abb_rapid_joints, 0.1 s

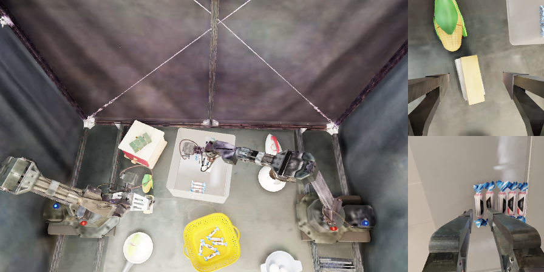R joints -26 36 -9 -1 46 -19, 246 27 28, 14 25 -96, 99 -12 12, 18. L joints -14 -32 65 38 49 -117, 44 263 86, 36 -32 -87, -21 -94 26, 62. Camera -220 12 1243, 43 1 -90, 2 -100 0
T_ROB_R: MoveAbsJ [-25.6,35.7,-9.1,-1.4,46.2,-18.8], vmax, fine, tool0;
T_ROB_R: g_MoveTo 18.4;
T_ROB_L: MoveAbsJ [-13.5,-31.7,65.3,37.8,49.4,-116.5], vmax, fine, tool0;
T_ROB_L: g_MoveTo 62.3;

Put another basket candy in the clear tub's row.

T_ROB_R: MoveAbsJ [-25.5,31.8,-10.2,-1.3,48.4,-18.8], vmax, fine, tool0;
T_ROB_R: g_MoveTo 17.7;
